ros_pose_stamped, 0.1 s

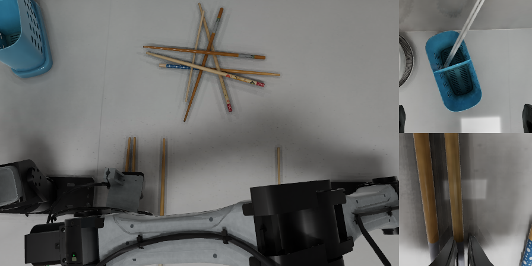R -58 135 13, 0 -2 -100, 0 -100 2, 12. L 278 352 294, 45 -2 -89, -2 -100 1, 98. Camera -2 6 712, 18 1 -98, 2 -100 -1
right_pose: {position: {x: -0.0579, y: 0.1352, z: 0.0132}, orientation: {x: 1.000, y: 0.002, z: -0.001, w: 0.008}}
right_gripper: {position: 0.0117}
left_pose: {position: {x: 0.2780, y: 0.3525, z: 0.2943}, orientation: {x: 0.973, y: -0.009, z: 0.230, w: 0.007}}
left_gripper: {position: 0.0982}

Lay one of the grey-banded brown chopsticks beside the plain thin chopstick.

right_pose: {position: {x: -0.0576, y: 0.1388, z: 0.0374}, orientation: {x: 1.000, y: 0.002, z: -0.002, w: 0.002}}
right_gripper: {position: 0.0119}
left_pose: {position: {x: 0.2778, y: 0.3525, z: 0.2944}, orientation: {x: 0.973, y: -0.009, z: 0.230, w: 0.007}}
